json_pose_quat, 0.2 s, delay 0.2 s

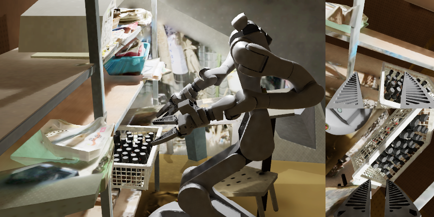R 384 -201 -102, 73 5 -68, 46 69 55, 41. L 349 252 2, 92 -2 -39, 11 -94 31, 119. Camera 113 1715 652, 13 -93 -34, -99 -14 0
{"right": {"position": [0.384, -0.201, -0.102], "rotation": [0.361, 0.349, 0.846, 0.177], "gripper": 0.041}, "left": {"position": [0.349, 0.252, 0.002], "rotation": [0.100, 0.824, 0.133, 0.541], "gripper": 0.119}}

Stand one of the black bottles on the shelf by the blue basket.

{"right": {"position": [0.397, -0.190, -0.131], "rotation": [0.357, 0.089, 0.928, 0.058], "gripper": 0.037}}
